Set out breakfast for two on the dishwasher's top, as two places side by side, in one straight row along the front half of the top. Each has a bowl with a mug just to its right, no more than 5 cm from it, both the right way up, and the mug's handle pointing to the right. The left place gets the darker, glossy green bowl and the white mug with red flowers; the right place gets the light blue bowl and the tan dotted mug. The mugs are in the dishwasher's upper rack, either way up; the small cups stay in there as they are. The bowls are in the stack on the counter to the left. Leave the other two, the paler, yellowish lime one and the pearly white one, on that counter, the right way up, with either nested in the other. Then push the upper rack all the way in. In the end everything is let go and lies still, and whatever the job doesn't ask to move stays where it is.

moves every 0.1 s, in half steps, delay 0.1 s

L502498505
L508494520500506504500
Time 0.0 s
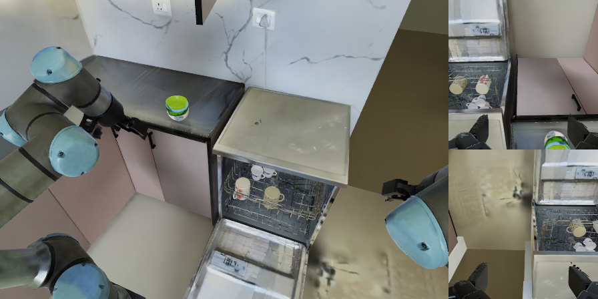C543 R603618336520587546407503536088 L432624401516589543407499537087

L516490542503512510500
L526486567503518514500
L532486591504522517500
L537488612506526519500
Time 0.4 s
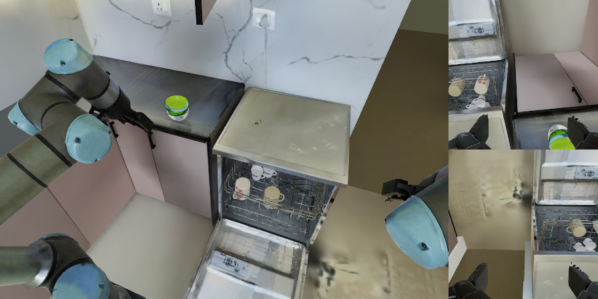C543 R603618336520587546407503536088 L436622411513589543411491545087

L540498632506530524500
L542508650505534526500
L540522667504536529500
L535538675504538529500
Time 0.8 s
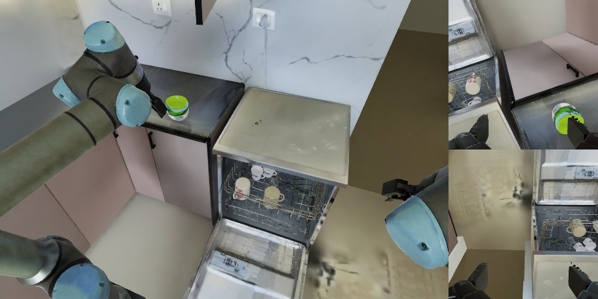C543 R603618336520587546407503536088 L443622436509589544425477562087

L530556682503538531500
L523574686503540531500
L514588685501540530500
L505602677500538530500
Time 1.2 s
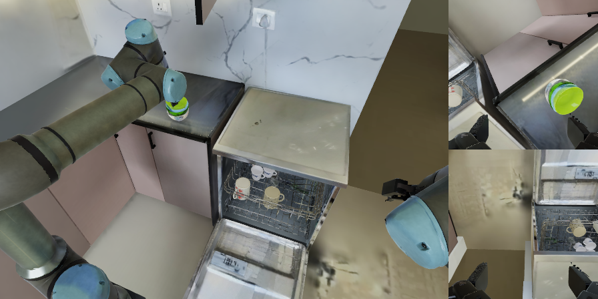C543 R603618336520587546407503536088 L448634469502589545449463577087

L496610665498536529500
L491614650498534527500
L485612633498532523500
L482606611499526521500
